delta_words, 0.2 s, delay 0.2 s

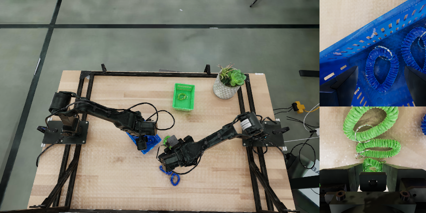R 58 1011 246, -31 82 48, -83 1 -56, 31. L -86 994 310, 18 97 16, 19 13 -97, 50. Camera 1030, 0 91 42, 100 0 0

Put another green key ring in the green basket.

R right 2 up 28 away 7 tipaway 0 close 31 L up 25 near 1 tipaway 0 close 1
